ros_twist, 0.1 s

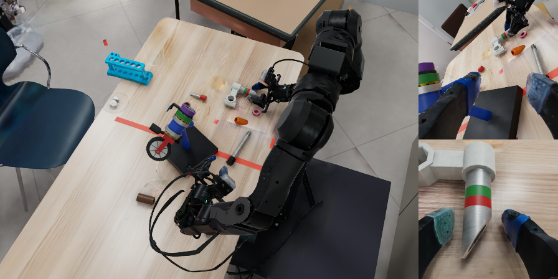R 228 -264 14, 89 -4 -45, 0 -100 8, 42. L 197 138 171, -2 -100 -9, -72 8 -69, 40. Camera -20 739 1240, 21 -52 -83, -93 -38 0

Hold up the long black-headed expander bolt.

right_twist: {linear: {x: 0.000, y: 0.000, z: 0.000}, angular: {x: 0.00, y: 0.00, z: 0.00}}
right_gripper: {position: 0.043}
left_twist: {linear: {x: 0.000, y: 0.000, z: 0.000}, angular: {x: 0.00, y: 0.00, z: 0.00}}
left_gripper: {position: 0.041}
